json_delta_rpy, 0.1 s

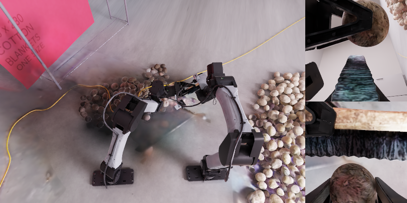R 329 -233 199, 41 3 -91, 40 -91 15, 44. L 376 -187 215, 5 -98 17, 37 -14 -92, 23. Camera -166 25 929, 55 0 -84, -4 -100 -2

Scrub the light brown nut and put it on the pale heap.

{"right": {"grip": 0.00}, "left": {"position": {"x": -0.3, "y": 0.4, "z": -0.1}, "grip": 0.00}}
